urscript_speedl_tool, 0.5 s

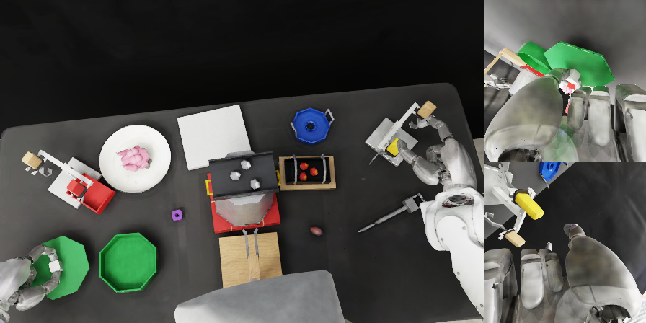R 357 881 353, -55 50 67, -77 0 -64, 48, tips -45 -67 200, -44 -125 200, -19 -77 100, 0 -79 94, 19 -84 81. L -413 1020 97, 45 86 23, -43 -1 90, 18, tips -40 85 193, -40 113 196, -17 76 101, 2 78 95, 21 81 85. Camera 1073, 0 95 32, 100 0 0

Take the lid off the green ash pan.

speedl(in_tool([0.000, 0.000, 0.000, 0.00, 0.00, 0.00]), a=5) # right
rq_move(129) # right
set_thumb([0.000, 0.000, 0.000]) # right
set_index([0.000, 0.000, 0.000]) # right
set_middle([0.000, 0.000, 0.000]) # right
set_ring([0.000, 0.000, 0.000]) # right
set_little([0.000, 0.000, 0.000]) # right
speedl(in_tool([0.004, 0.000, 0.007, 0.01, 0.01, 0.01]), a=5) # left
rq_move(253) # left
set_thumb([0.000, 0.000, 0.000]) # left
set_index([0.000, 0.000, 0.000]) # left
set_middle([0.000, 0.000, 0.000]) # left
set_ring([0.000, 0.000, 0.000]) # left
set_little([0.000, 0.000, 0.000]) # left
